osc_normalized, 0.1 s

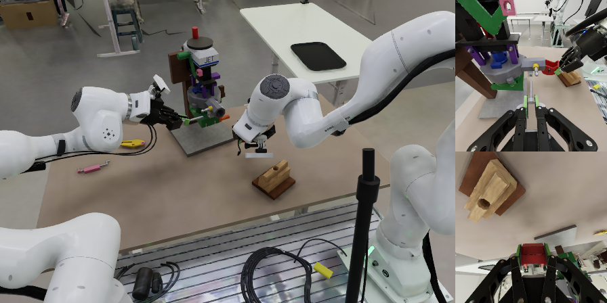R 403 -74 130, 48 0 -88, 16 98 9, 55. L 492 120 190, 19 -84 -51, -98 -22 0, 19. Camera -397 231 834, 72 -21 -66, -28 -96 0

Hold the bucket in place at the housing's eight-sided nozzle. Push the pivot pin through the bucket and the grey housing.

[0.002, 0.070, 0.029, -0.022, -0.034, 0.102, 0.65, 0.000, 0.000, 0.000, 0.000, 0.000, 0.000, 1.00]
